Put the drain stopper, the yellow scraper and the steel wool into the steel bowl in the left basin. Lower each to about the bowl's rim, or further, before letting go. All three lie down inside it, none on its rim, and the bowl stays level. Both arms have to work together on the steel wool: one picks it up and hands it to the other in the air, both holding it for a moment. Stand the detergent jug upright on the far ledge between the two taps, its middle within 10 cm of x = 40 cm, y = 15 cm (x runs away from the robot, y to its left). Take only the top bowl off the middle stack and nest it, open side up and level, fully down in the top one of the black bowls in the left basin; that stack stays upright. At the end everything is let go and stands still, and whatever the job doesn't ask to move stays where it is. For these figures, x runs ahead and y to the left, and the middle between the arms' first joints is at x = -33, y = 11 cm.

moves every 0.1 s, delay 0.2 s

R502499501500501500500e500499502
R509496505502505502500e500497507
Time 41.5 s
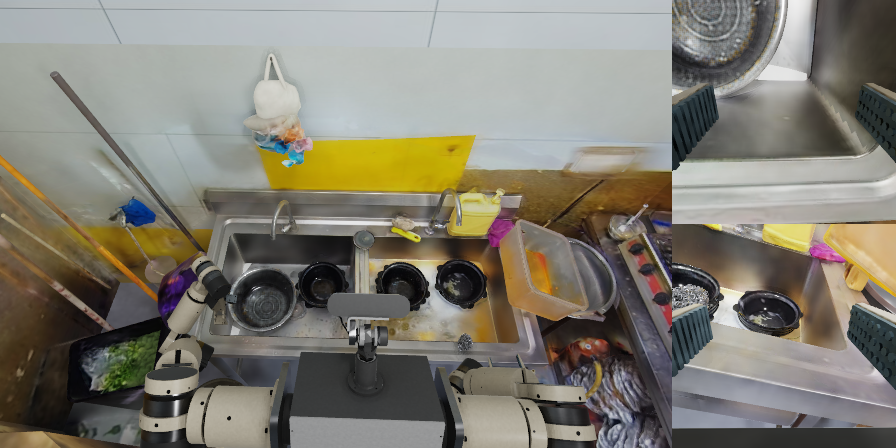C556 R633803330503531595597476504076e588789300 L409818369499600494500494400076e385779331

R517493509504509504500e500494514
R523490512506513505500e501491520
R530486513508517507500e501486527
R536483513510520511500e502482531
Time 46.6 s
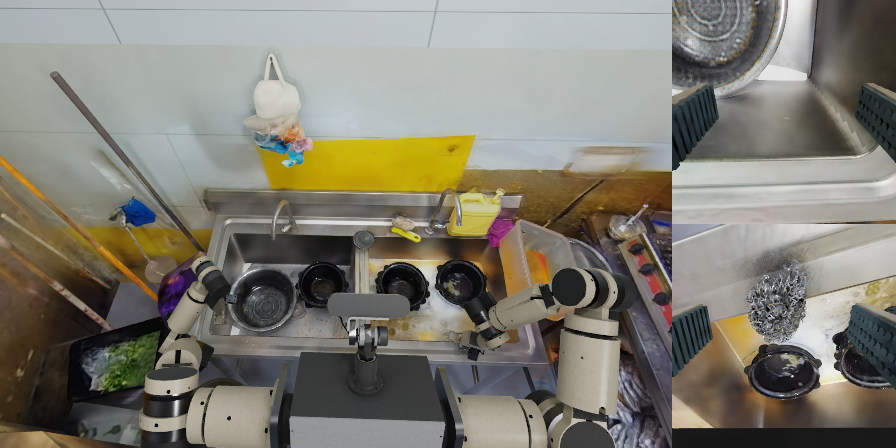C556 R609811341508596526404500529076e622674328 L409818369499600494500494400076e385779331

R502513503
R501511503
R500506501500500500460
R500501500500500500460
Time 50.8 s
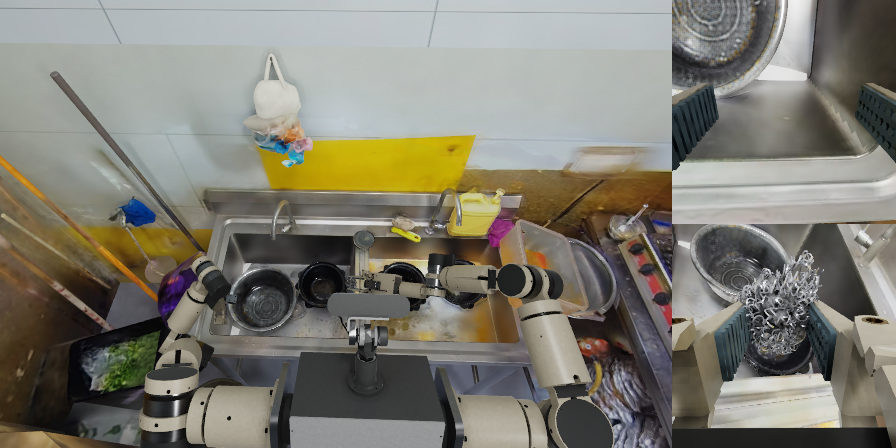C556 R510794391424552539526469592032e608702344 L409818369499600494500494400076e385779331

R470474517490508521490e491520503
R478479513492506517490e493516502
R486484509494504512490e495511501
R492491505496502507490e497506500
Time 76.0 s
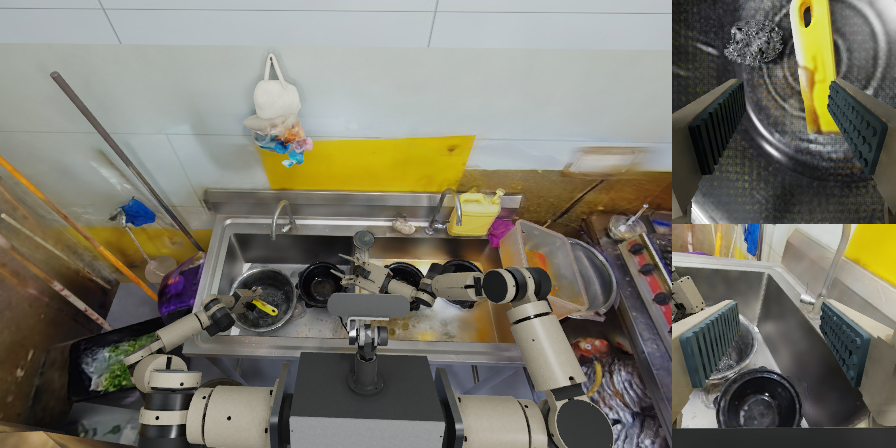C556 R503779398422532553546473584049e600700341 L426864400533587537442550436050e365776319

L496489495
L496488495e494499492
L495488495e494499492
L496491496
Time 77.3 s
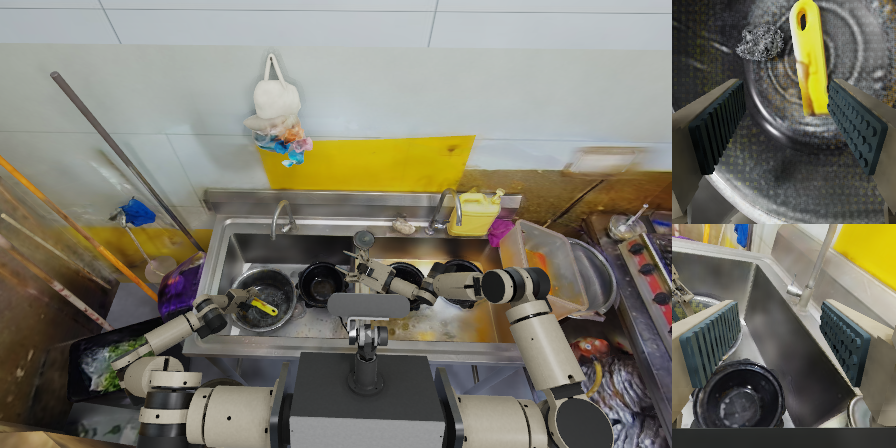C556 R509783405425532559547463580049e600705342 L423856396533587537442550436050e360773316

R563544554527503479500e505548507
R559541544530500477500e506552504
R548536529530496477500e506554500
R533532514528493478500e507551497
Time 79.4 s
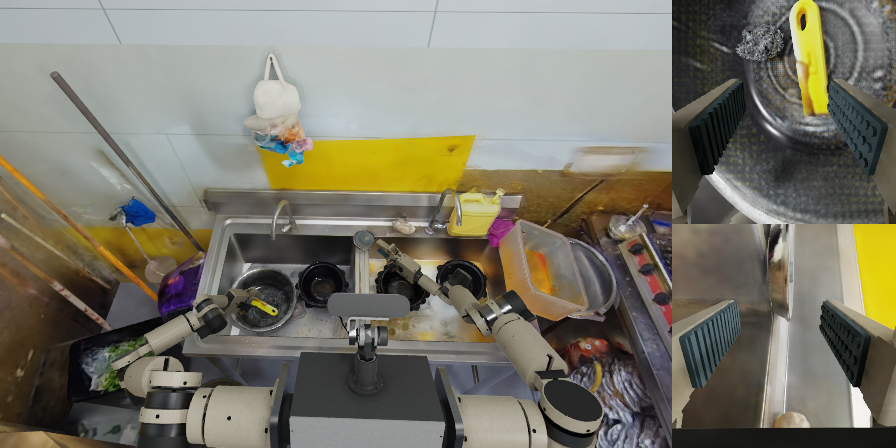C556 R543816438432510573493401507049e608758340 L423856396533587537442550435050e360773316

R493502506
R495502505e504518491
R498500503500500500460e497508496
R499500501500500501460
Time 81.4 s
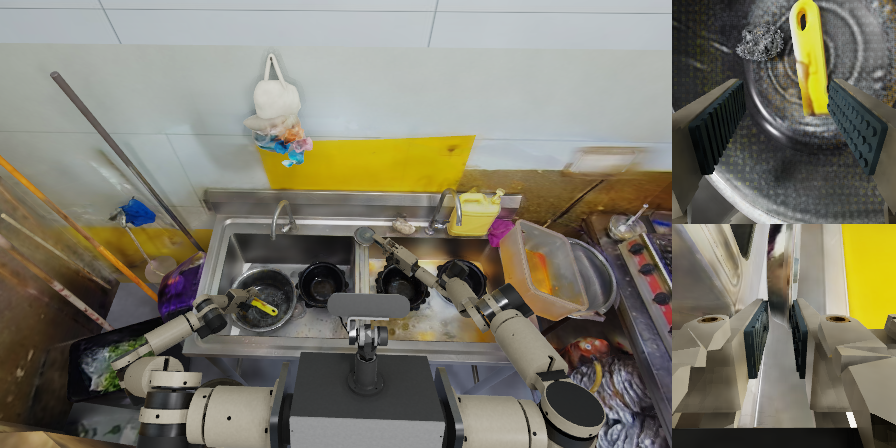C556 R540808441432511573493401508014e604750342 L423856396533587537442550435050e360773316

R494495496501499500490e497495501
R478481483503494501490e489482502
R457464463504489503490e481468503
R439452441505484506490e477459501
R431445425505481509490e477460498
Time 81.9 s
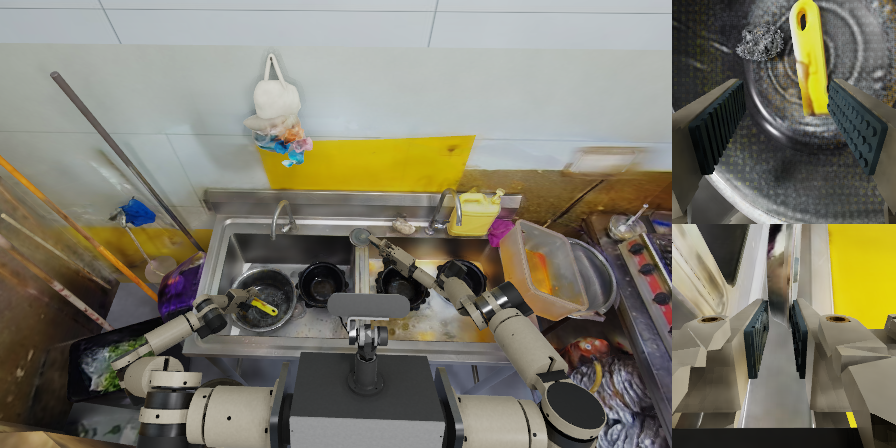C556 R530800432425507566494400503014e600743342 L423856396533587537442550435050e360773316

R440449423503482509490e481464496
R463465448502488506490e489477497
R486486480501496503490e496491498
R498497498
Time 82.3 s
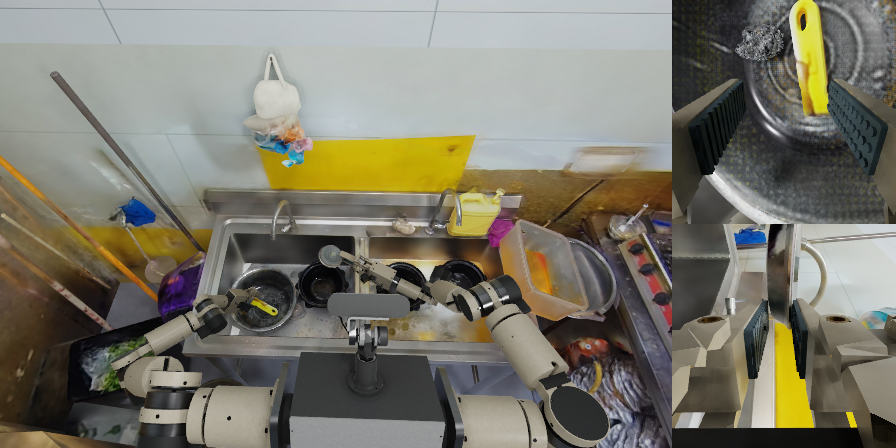C556 R506781406412495547505400497014e593730342 L423856396533587537442550435050e360773316

hold
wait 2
L506496502502501498500e499499500
L521484506505505495500e498496502
L540469509509511490500e497493505
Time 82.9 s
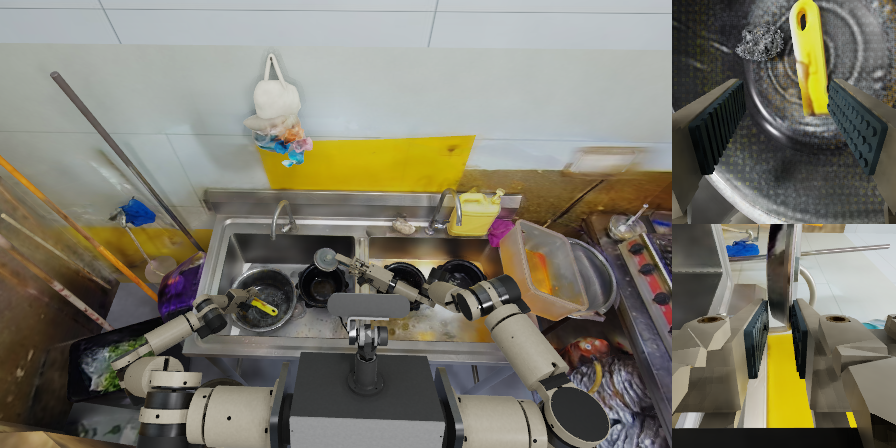C556 R504779403411493545506400497014e592728342 L424855397534586537442551436050e360772316

L555453511513514486500e496489507
L563440508516515484500e496486509
L567427503518517481500e495484509
L563419498519516480500e495483509
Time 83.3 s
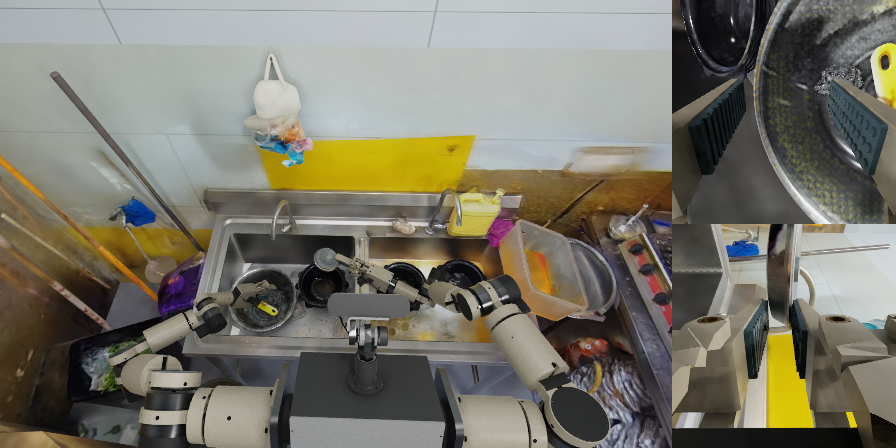C556 R504779403411493545506400497014e592728342 L448835400559568543445573460050e358768318

L554416494519513481500e495483508
L543419490517510482500e495484507
L533423489516508482500e495484506
L523435489513506485500e496486505
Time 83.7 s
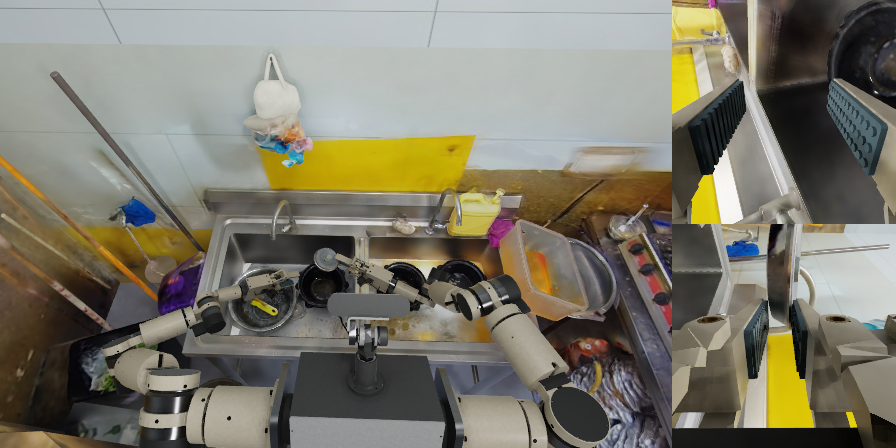C556 R504779403411493545506400497014e592728342 L470802397582537542464592489050e356762322

L514453491509503490500e498493502
L506473495506501494500e499496501
L503487497503501497500e499496501
hold
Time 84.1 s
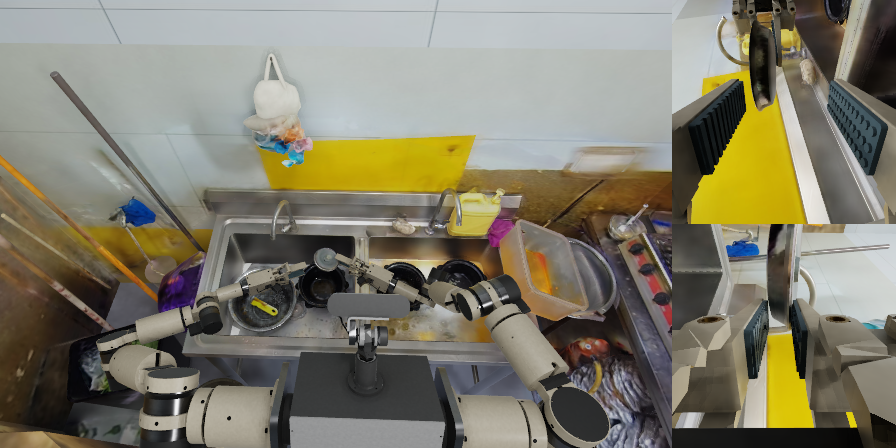C556 R504779403411493545506400497014e592728342 L479777393591511541484598508050e355757323

hold
hold
hold
L505500502e504506501
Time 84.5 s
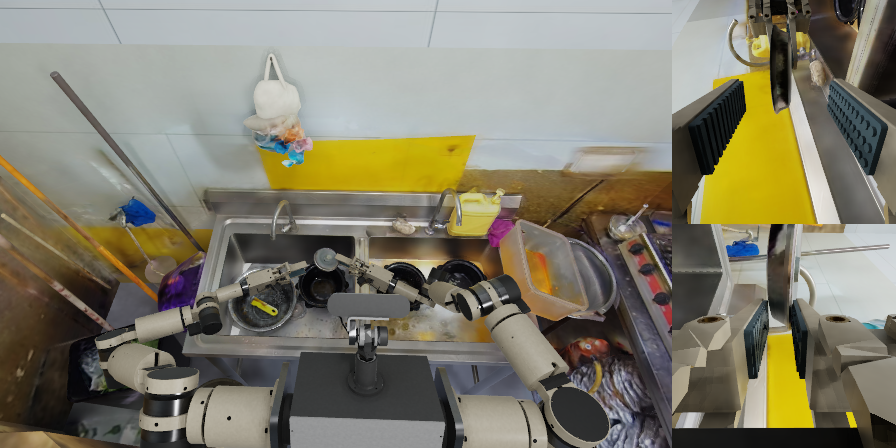C556 R504779403411493545506400497014e592728342 L479776393591511540484598508050e356758324

L516501505501501500500e514521504
L525501509e524534505
L527503512e531540504
L521502512e530536501
L513501508499499499500e521523500
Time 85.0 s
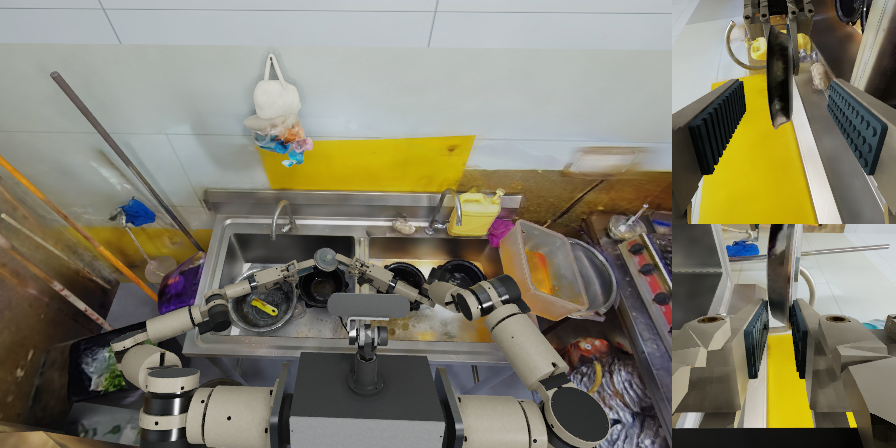C556 R504779403411493545506400497014e592728342 L487777395591511539484598509050e361765325

L505499503e508509500
L501500500
hold
hold
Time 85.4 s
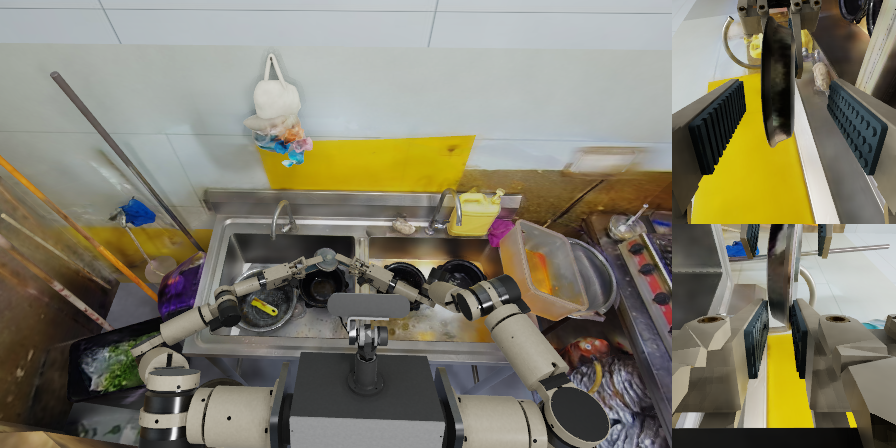C556 R504779403411493545506400497014e592728342 L492778398591511540485599508050e369774325

hold
L500500500500500501460
L500500500500500501460
L500500500500500500461
L500500500500500500480
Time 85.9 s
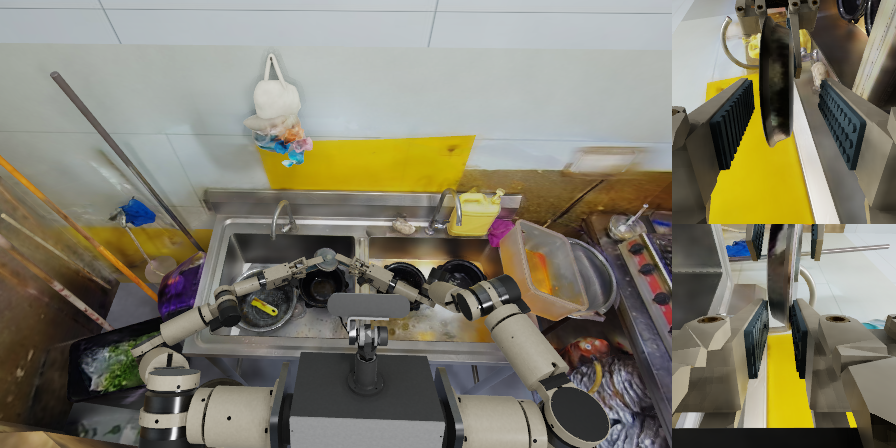C556 R504779403411493546506400496014e592728342 L491777398591511540484598508021e369775325

L500501500500500500485
L500501500500500500485
L500501500501500501485
hold
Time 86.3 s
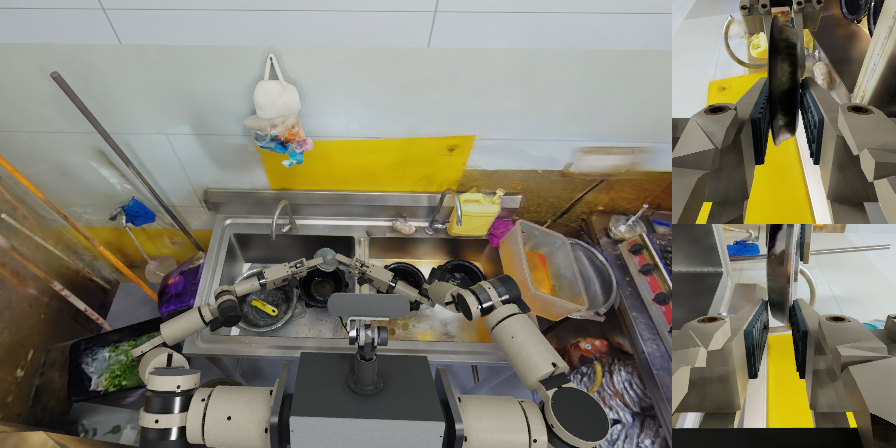C556 R504779403411493546506400496014e592728342 L492777398591510540485599508017e369775325

hold
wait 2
R500500500499499500523
R500500500499499500523
R501500500501500500518
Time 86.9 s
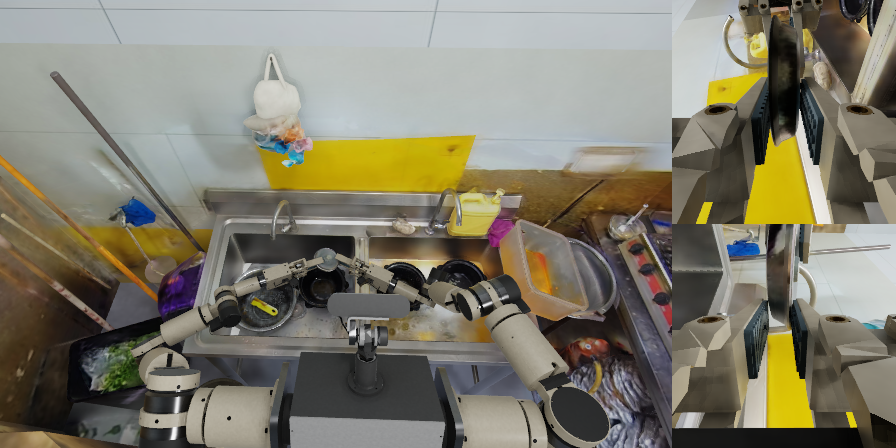C556 R504779403411493545506400497016e592728342 L491778398591511540485598508016e369775325

hold
hold
hold
hold
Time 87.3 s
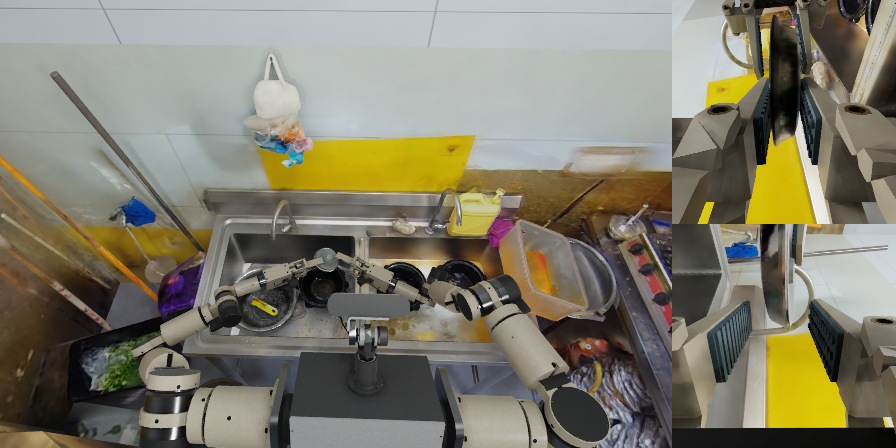C556 R504779403411493545507400497036e592728342 L491778398591511540484598509015e369773325

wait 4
L491496504499500504490e493488505
L473490511497499513490e481468510
L468487513497497514490e481466509
L484492507500498506490e491484503
L497498502
hold
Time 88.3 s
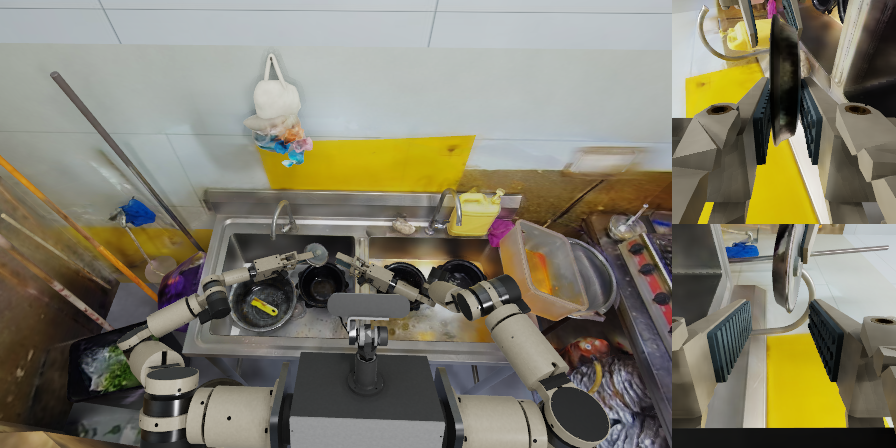C556 R504779403411493545507400497036e592728342 L482774402587526542470595505016e364765328

hold
hold
L492520505496497503490e500503498
L468573514486490511490e501513491
L437631514475482520490e503524482
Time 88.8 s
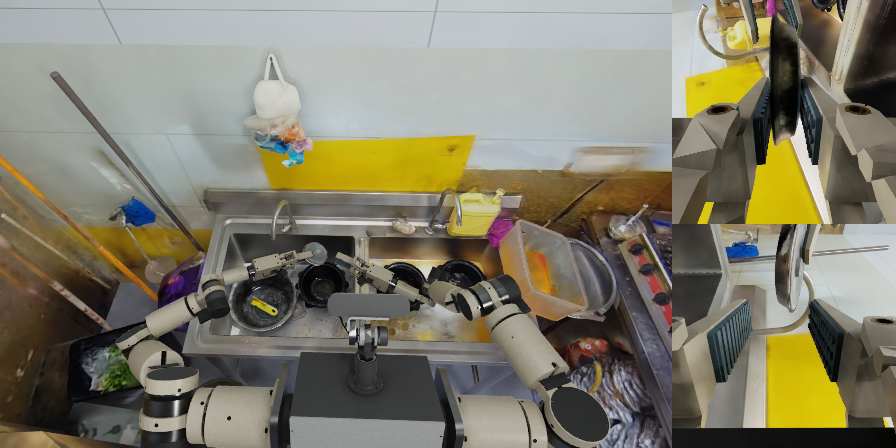C556 R504779403411493545507400497036e592728342 L481778404586528543467595502016e364766326

L410661499469477526490e504529476
L445592493482486515490e503517485
L442583480483486514490e502515484
L413611464476480521490e503520478
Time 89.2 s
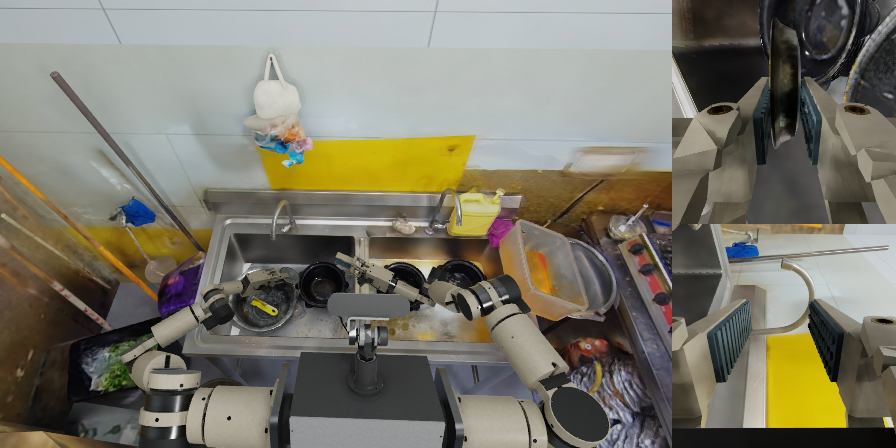C556 R504779403411493545507400497036e592728342 L454827407561565546446576463015e364774320

L437575466483486515490e502514483
L476527485494495506490e501505493
L497504498
hold
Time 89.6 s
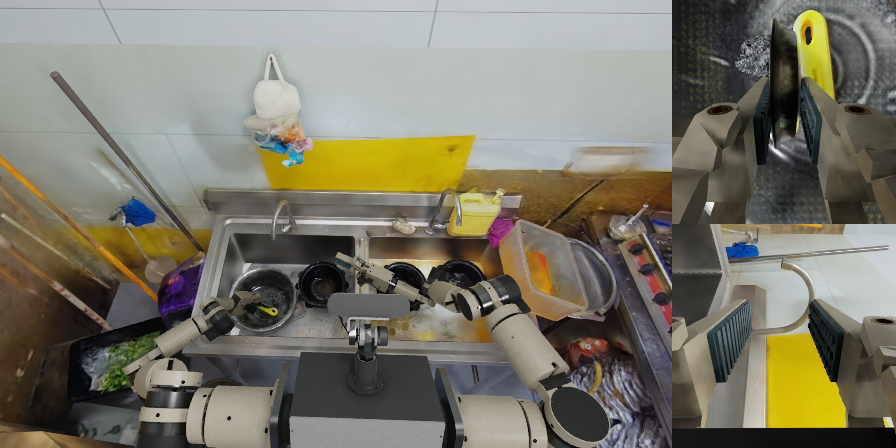C556 R504779403411493545507400497036e592728342 L427861396533587537442550436015e365779314

hold
hold
L500500500500500500536
L500500500500500500536
L500500500500500500530
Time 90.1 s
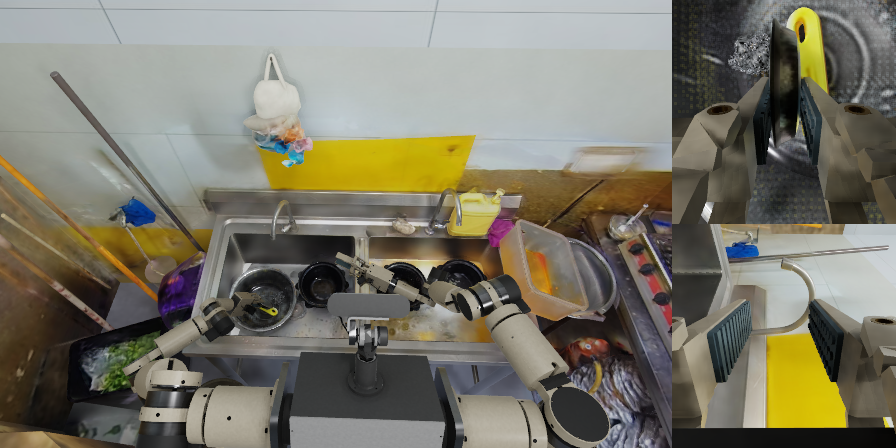C556 R504779403411493545507400497036e592728342 L427862396533587537442550436020e365780314

L500500500500500500512
hold
hold
hold
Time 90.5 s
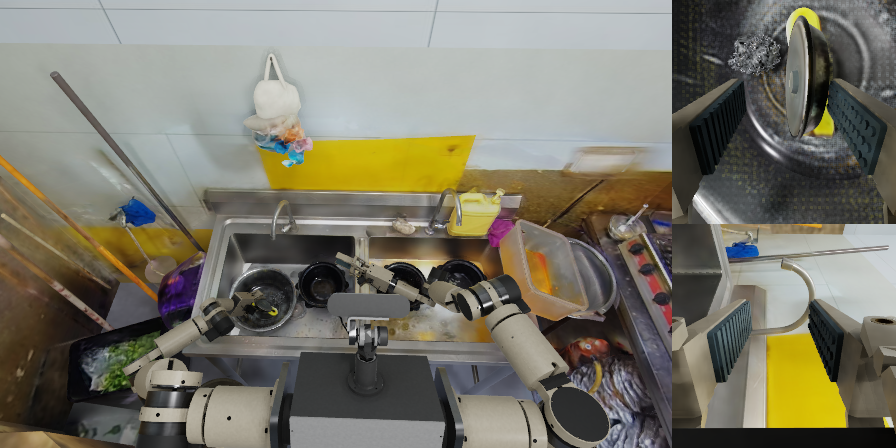C556 R504779403411493545507400497036e592728342 L427862396533587537442550436050e365779314

L498495497
L496490495
L495488495
L496490496
L496490496
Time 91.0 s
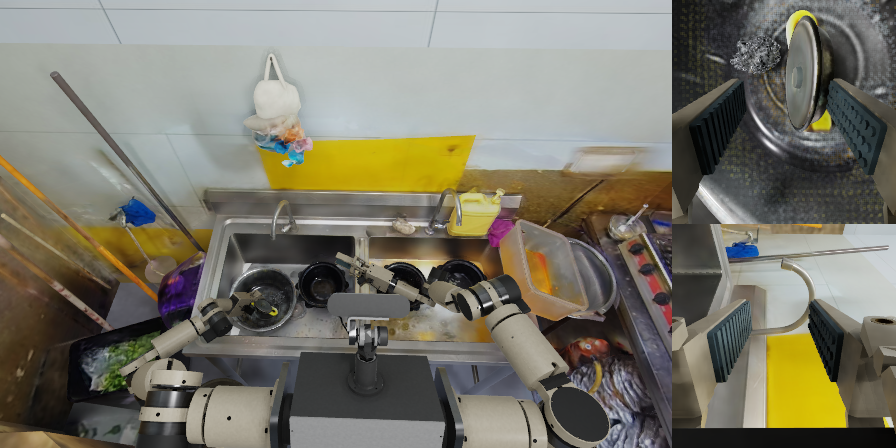C556 R504779403411493545507400497036e592728342 L426858395533587537442550436050e363778313

L496489495
L496489494
L496490495
L498495498
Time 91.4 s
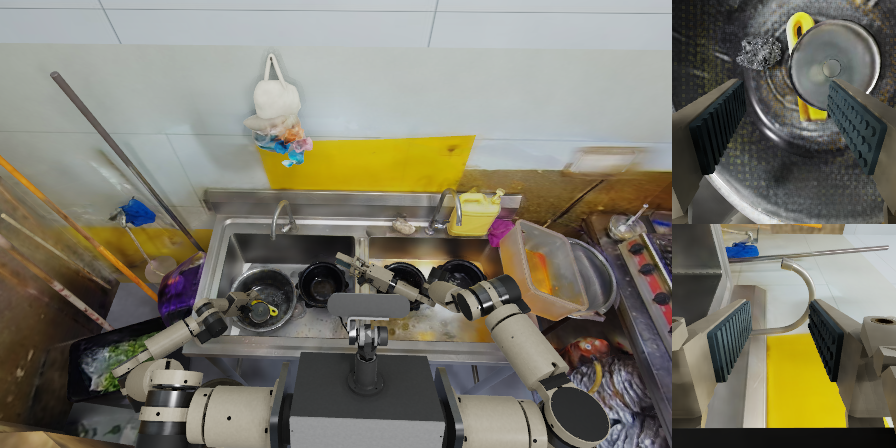C556 R504779403411493545507400497036e592728342 L424854393533587537442550436050e360776312

hold
hold
hold
R501505500497500498500e500495500
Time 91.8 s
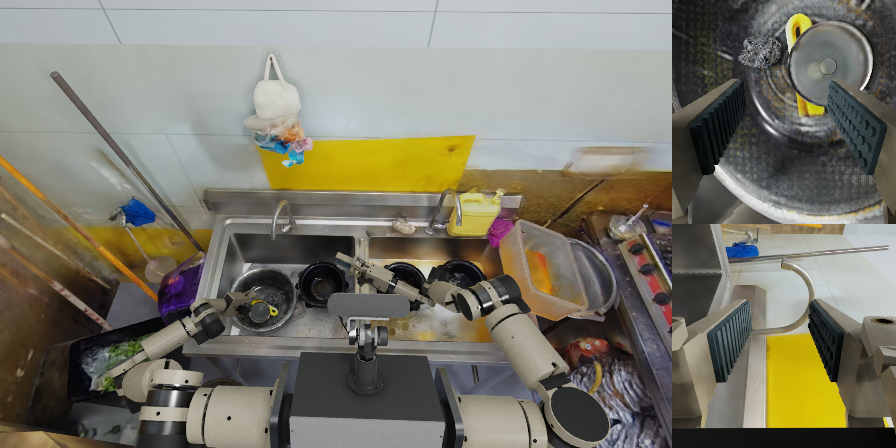C556 R504779403411493545507400497036e592728342 L423852392533587537442550436050e358774311

R506516498491498493500e503486501
R515527497485497488500e506476502
R526533496481499483500e508468501
R537534494479501481500e510462500
R544530493481503482500e510464498
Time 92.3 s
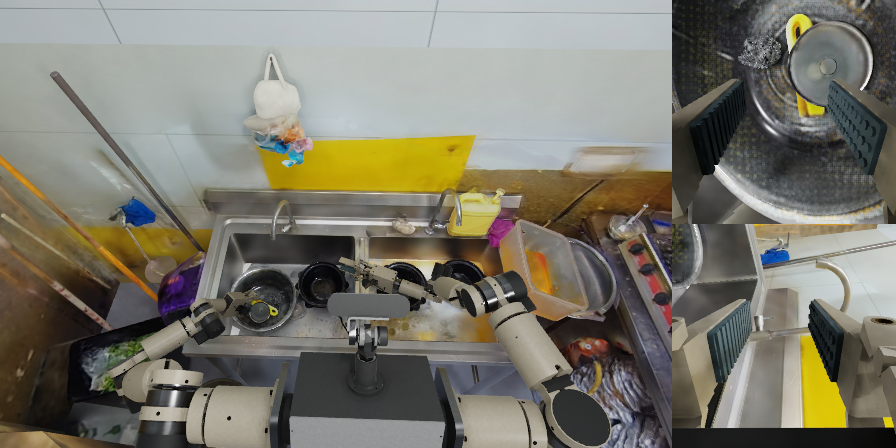C556 R509789401410514542492402515036e594721342 L423852392533587537442550436050e358774311

R545524494484505483500e509467496
R538516494488505486500e507473495
R524507497493503492500e504483496
R508500500498501498500e502494499
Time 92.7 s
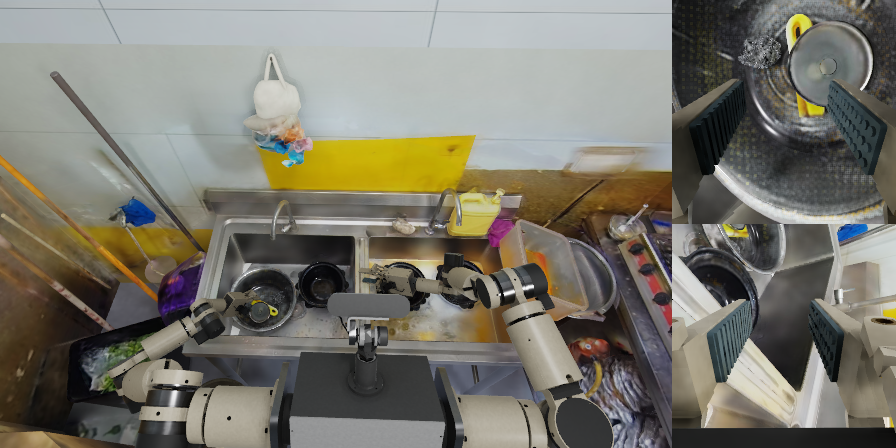C556 R528802398421548538469415544036e597707341 L423852392533587537442550436050e358774311

hold
hold
hold
hold
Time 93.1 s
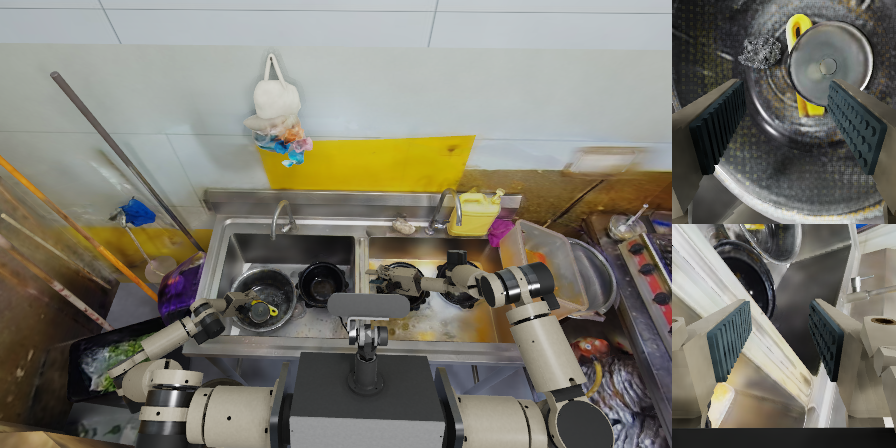C556 R532803397424553537467419548036e599703341 L423852392533587537442550436050e358774311

R504506498498501498500e500500500
R518523494493505494500e501500501
R535540490487509489500e503501502
R550551486483512484500e505502503
R561553484484515482500e506502503
R567547484486516482500e506502503
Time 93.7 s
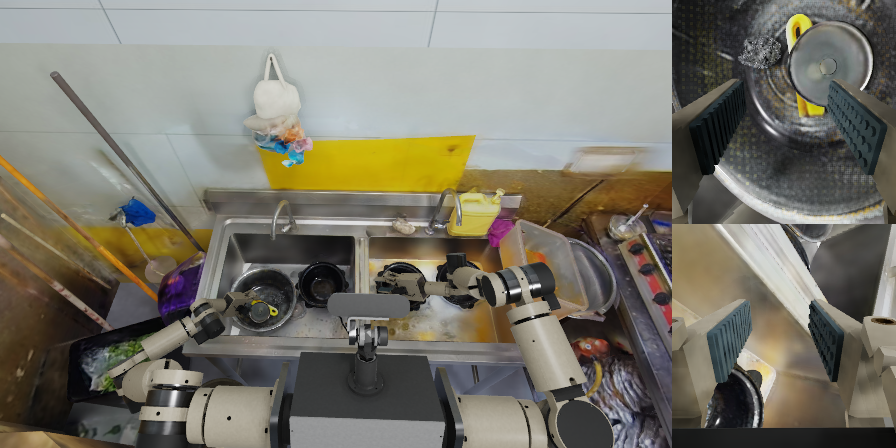C556 R544816394435568535462432563036e599703341 L423852392533587537442550436050e358774311

R566538486489516482500e506501503
R560528490493515484500e505501502
R544517494496511489500e504501502
R526509497498506494500e502501501
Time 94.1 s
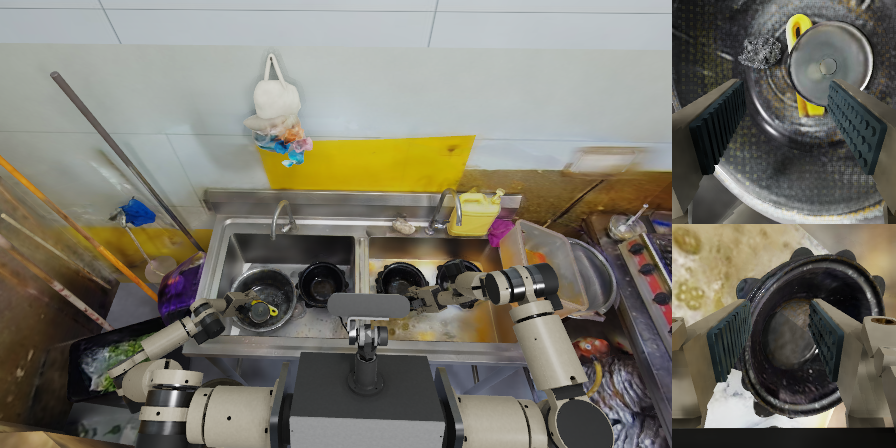C556 R576837386469590532466458585036e602704342 L423852392533587537442550436050e358774311

R508503498e501500500
hold
hold
hold
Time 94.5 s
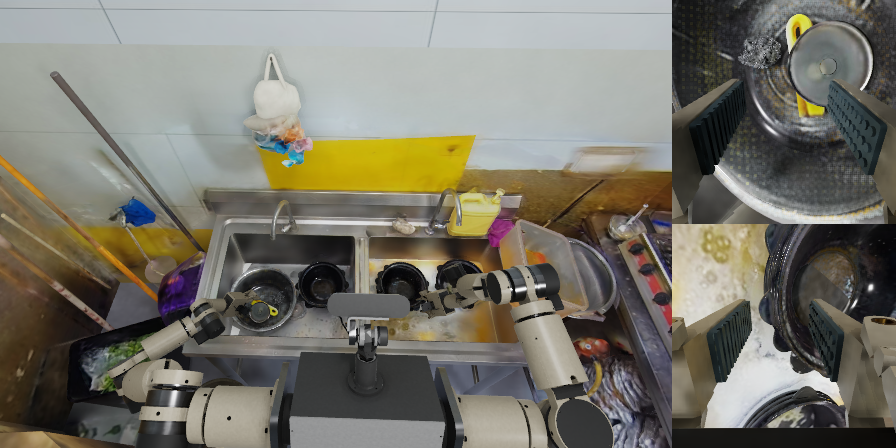C556 R582839385476592531469462587036e603704343 L423852392533587537442550436050e359774311

hold
L506499501e503502502
L524497503500502497500e512509507
L548492506500504495500e523517513
L568484508501506494500e536522520
L585474509502507492500e546523524
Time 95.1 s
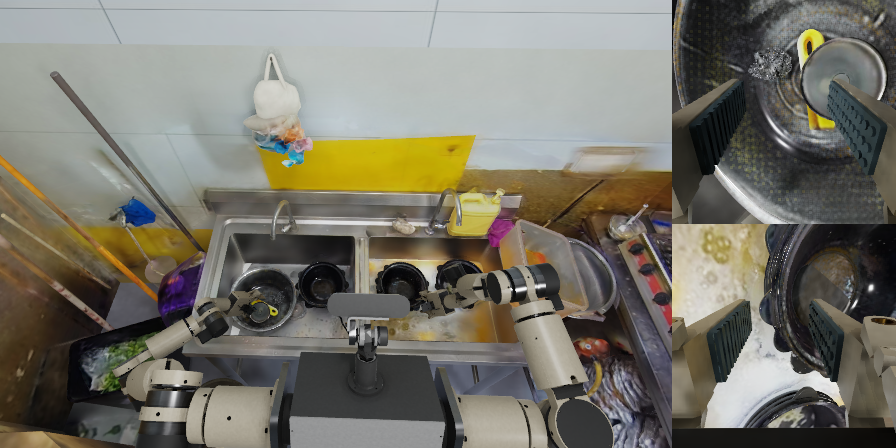C556 R582839385476592531469462587036e603704343 L431851392536586536442551437050e363777313

L595465508503509492500e554519528
L599455505504510493500e560513530
L595448501505511494500e561506529
L586445498506511494500e558499526
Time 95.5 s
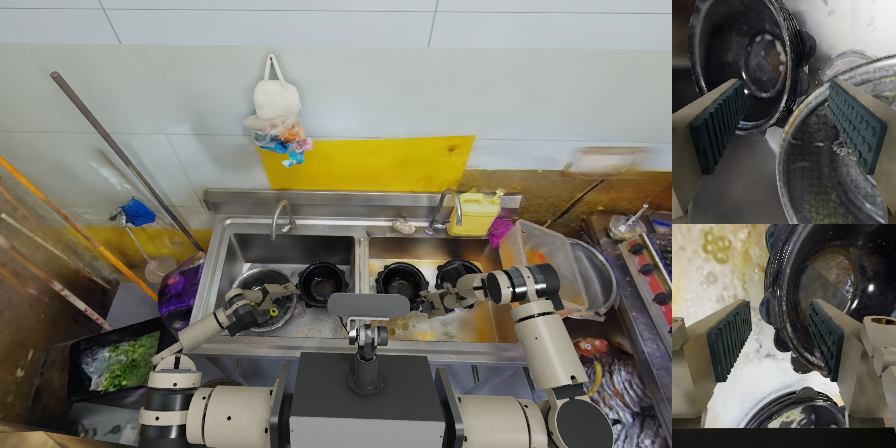C556 R582839385476592531469462587036e603704343 L474836394550580533440560447050e387785324

L572448495506509495500e551495521
L553459494504507497500e540493515
L530475496503504498500e523495509
L511490499e508498503
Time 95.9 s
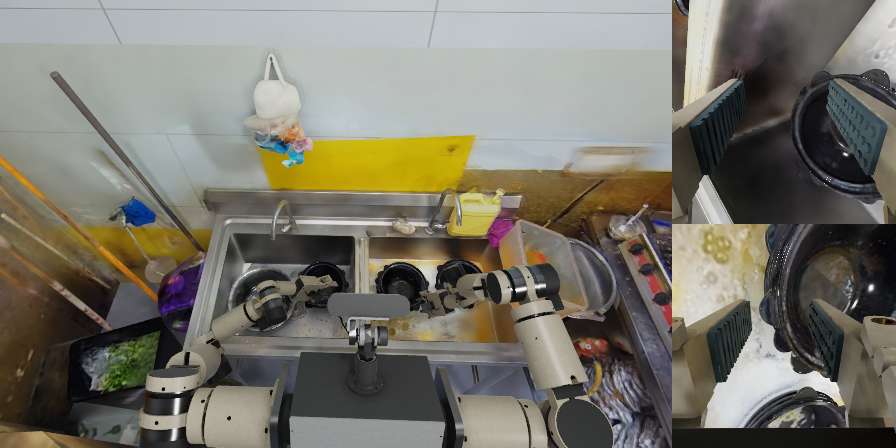C556 R582839385476592531469462587036e603704343 L502817392559574531438567458050e406786332

hold
hold
hold
hold
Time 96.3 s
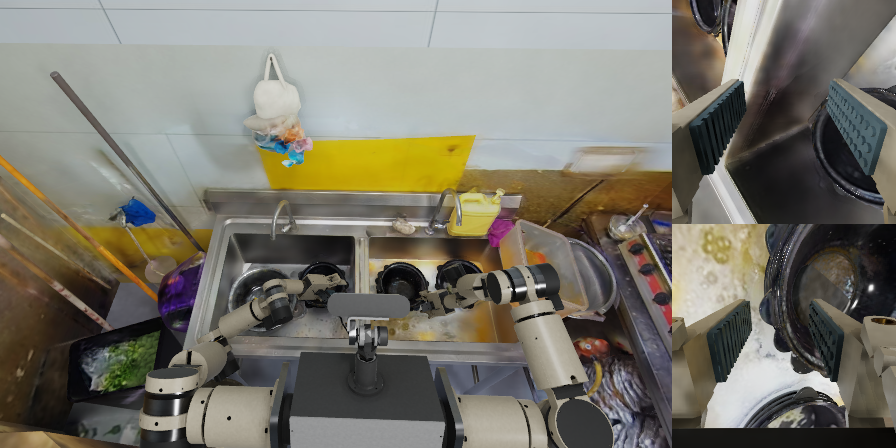C556 R582839385476592531469462587036e603704343 L507813391561573531438569461050e414784334

L507499500e508498502
L525495502e526497504
L545489502501501501500e547494505
L558482499502502501500e558489503
L561476494502502500500e558485500
L550477493503502500500e547485498
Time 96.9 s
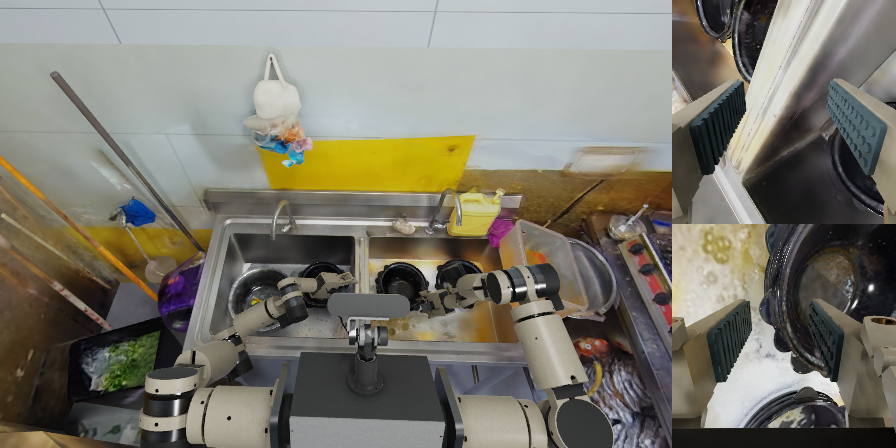C556 R582839385476592531469462587036e603704343 L521810391560573532437568462050e425783335

L533483494e530489498
L513493497e512495499
L503498499
hold
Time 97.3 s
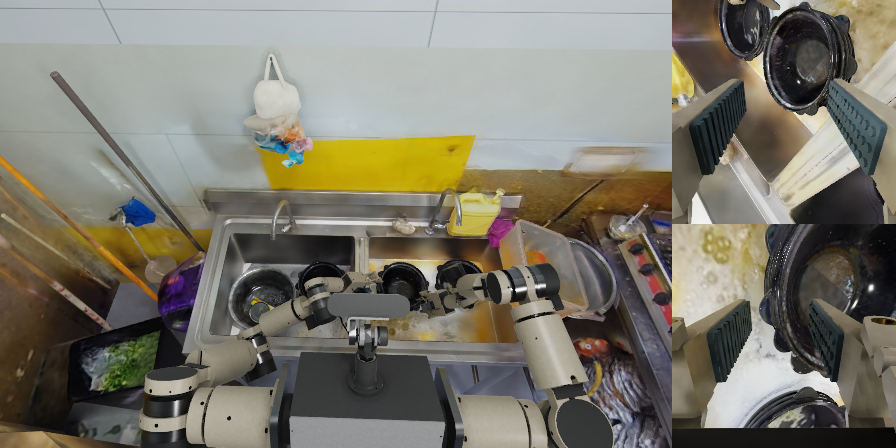C556 R582839385476592531469462587036e603704343 L538802388561572533436569466050e442778334

hold
hold
R499505503500499500488
R498511505500499500488
R498510503500499500492
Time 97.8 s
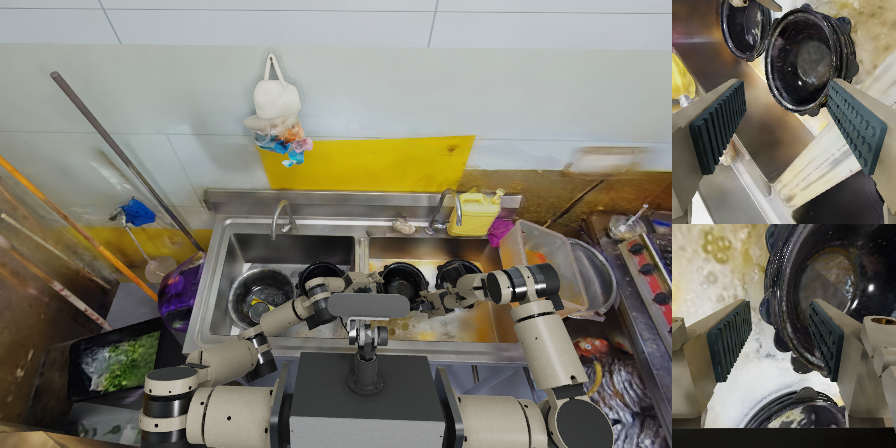C556 R582840385475592531469462587033e603705343 L539802388561572533436569466050e443777334

R497510503
R497512504
R497513503
R496513503
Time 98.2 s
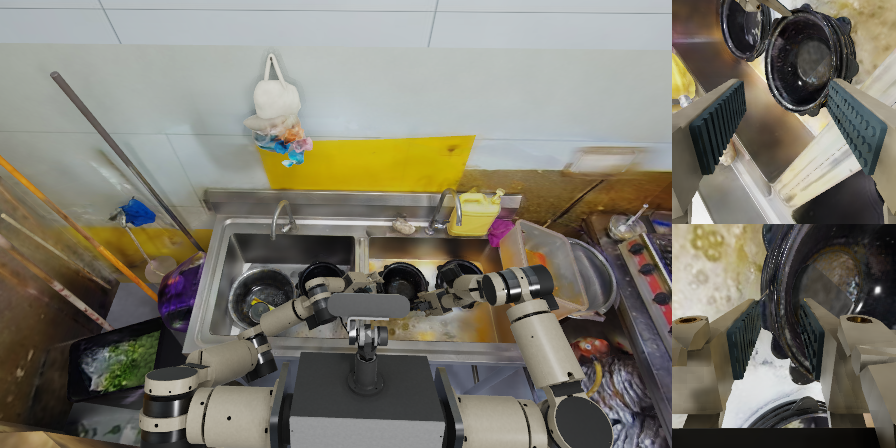C556 R581844387475592531468462587025e602710344 L539802388561572533436569466050e443777334

R496512503
R499506502500500500476
R500501500500500500476
R500500500500500500487
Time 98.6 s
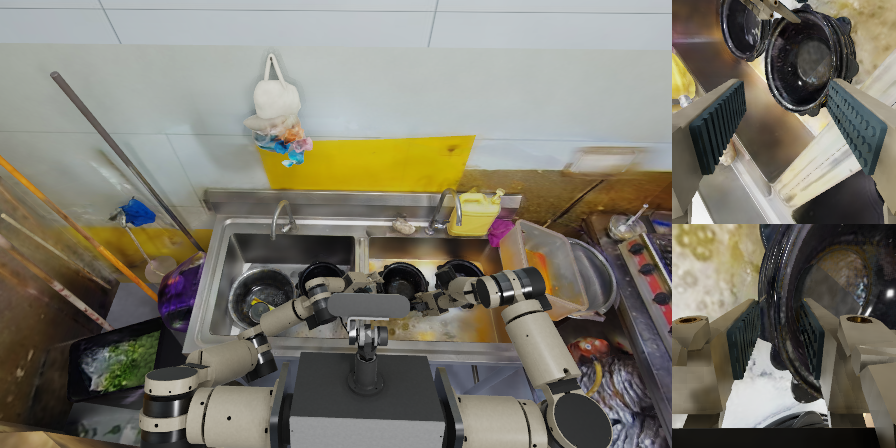C556 R580849388475592531468462587019e600715344 L539802388561572533436569466050e443777334

hold
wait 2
R501494500497499499498
R502488500494499497498
R502487501495499496498
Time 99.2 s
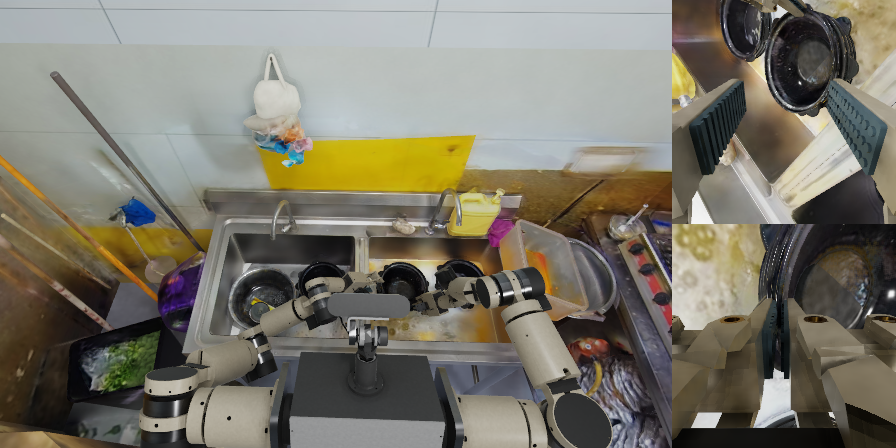C556 R580849388475592530468463587003e599715344 L539802388561572533436569466050e443777334

R502488501496499497498
R501488502494499497498
R501487502493499496498
R502487501493498496498e498498498
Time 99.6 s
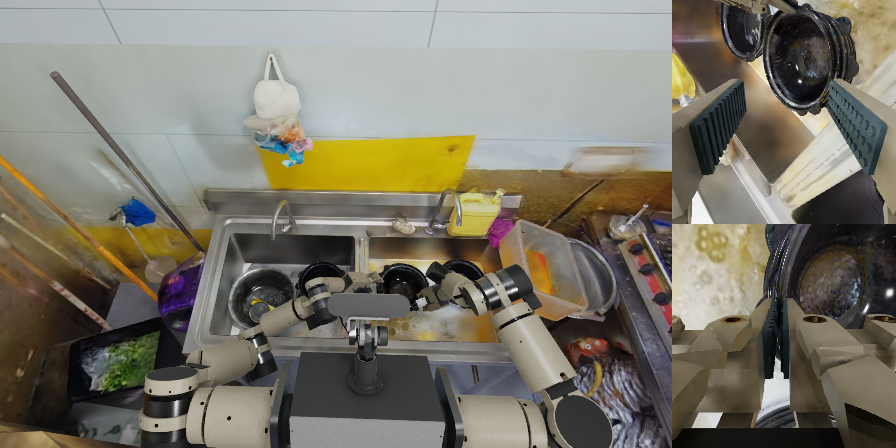C556 R581844388479595521466473590003e591713340 L539802388561572533436569466050e443777334

R501491502496499498498e504497502
R500491503495499498498
R500488504492499496498
R500488505493499496499
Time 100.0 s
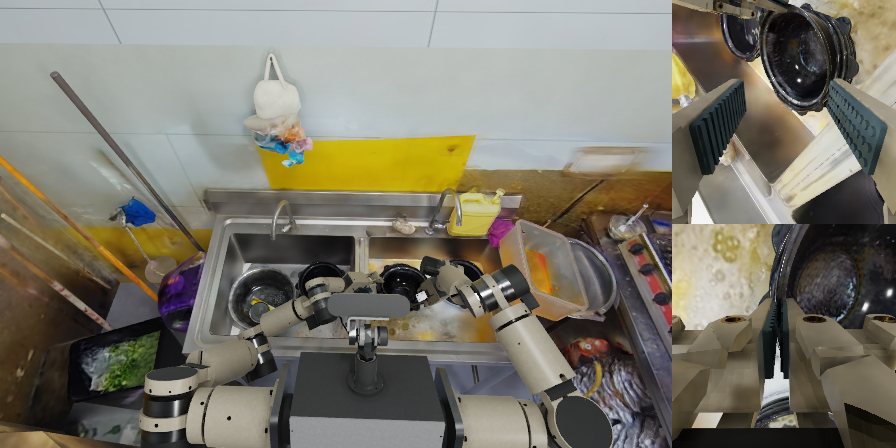C556 R581839388483598511463483591002e589713339 L539802388561572533436569466050e443777334

R500494502497500498499
hold
R500500500500500500519
R500500500500500500519
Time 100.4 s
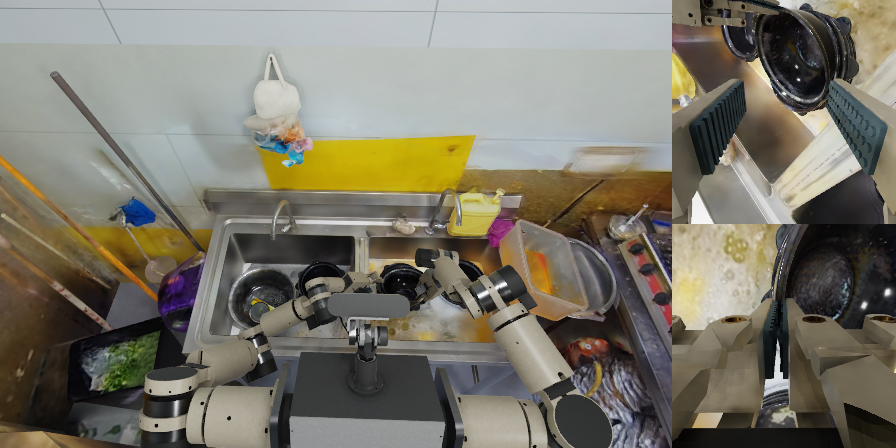C556 R581835390486599503462492592002e588715339 L539802388561572533436569466050e443777334

R500500500500500500514
hold
hold
hold
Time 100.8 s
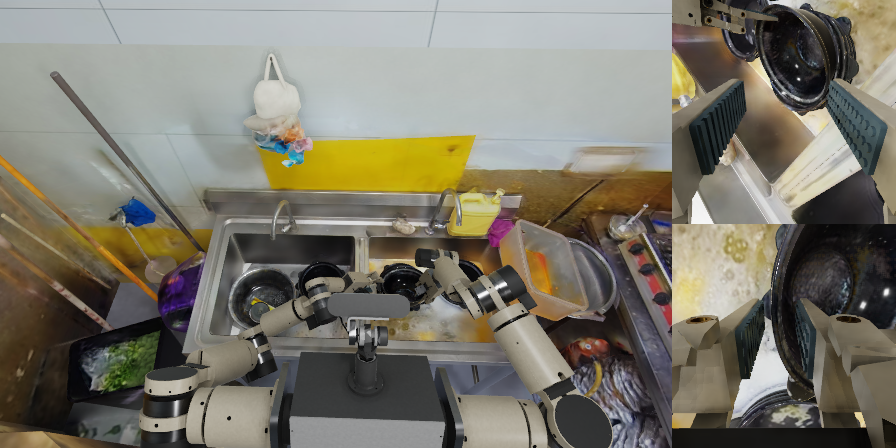C556 R581835390486599503462492592020e588715339 L539802388561572533436569466050e443777334

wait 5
R499506500502500501500
R499511500503500502500
R499512499503500501500
R499509499503500501500
R499504498501500501480
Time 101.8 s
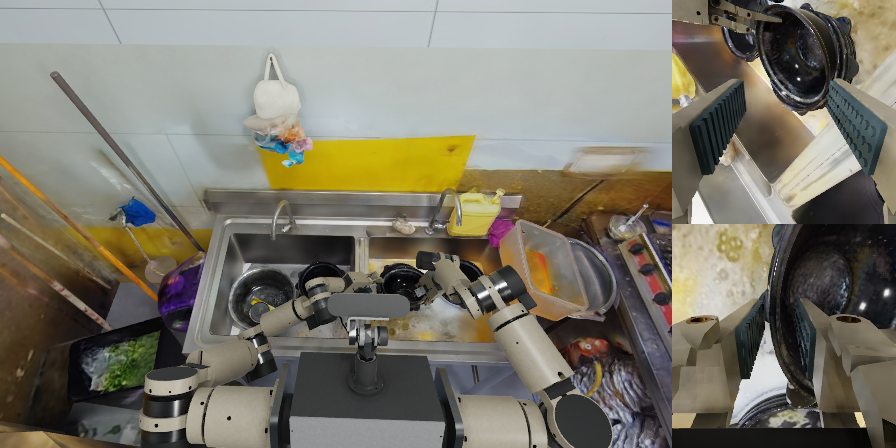C556 R581838390485599507462488592020e588715339 L539802388561572533436569466050e443777334

R500500499500500500480
R500500500500500500491
hold
hold
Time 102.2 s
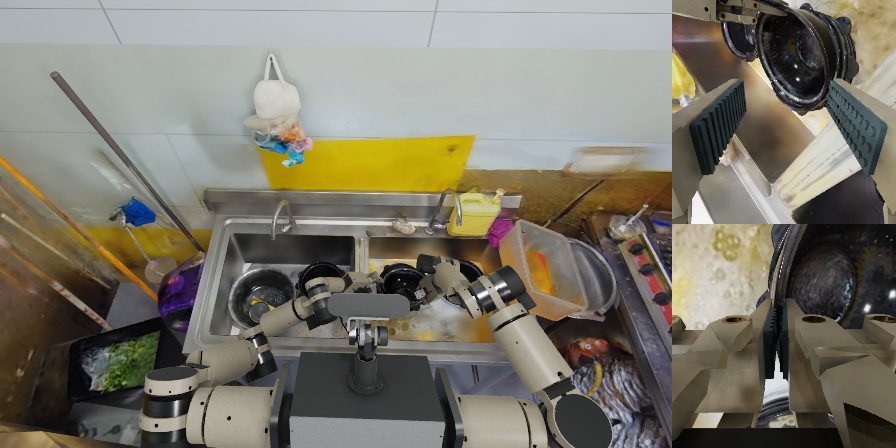C556 R581840390484598508462486592002e588715339 L539802388561572533436569466050e443777334

hold
R500494501
R501488502
R501486502
R501488501e506489501
R501488502e506488501
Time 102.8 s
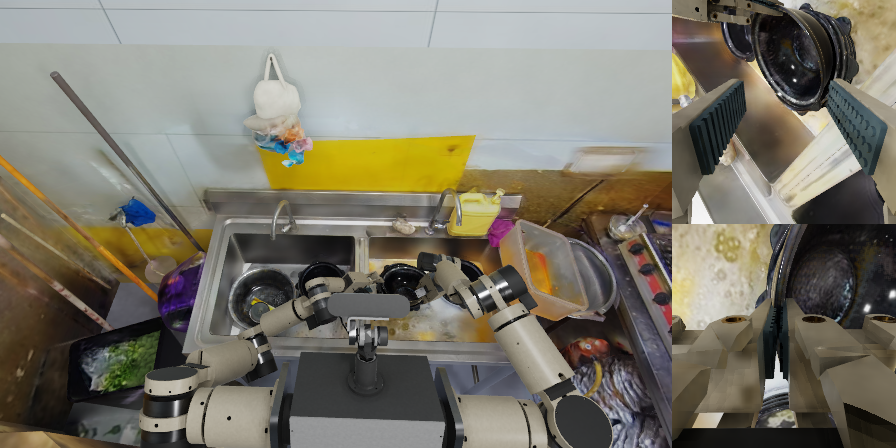C556 R581836390484598508462486592002e589713338 L539802388561572533436569466050e443777334

R499487501
R500487502
R501488502
R501494501
